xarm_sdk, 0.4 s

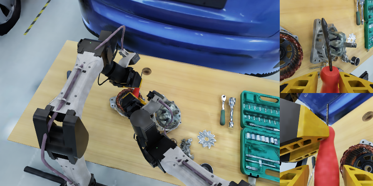R 343 139 211, 84 47 -28, 11 -65 -76, 39. L 392 146 222, 15 -62 -77, -15 -78 60, 24. Camera 47 37 824, 46 12 -88, 26 -97 0
right.set_servo_cartesian([343.1, 138.9, 210.6, -110.3, -36.3, -48.3])
right.set_gripper_position(354)
left.set_servo_cartesian([392.5, 146.4, 221.6, 142.0, -12.4, -1.6])
left.set_gripper_position(213)

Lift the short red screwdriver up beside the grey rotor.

right.set_servo_cartesian([345.9, 134.7, 209.0, -110.7, -36.4, -49.2])
right.set_gripper_position(495)
left.set_servo_cartesian([394.4, 146.9, 222.6, 142.7, -12.8, -1.7])
left.set_gripper_position(0)
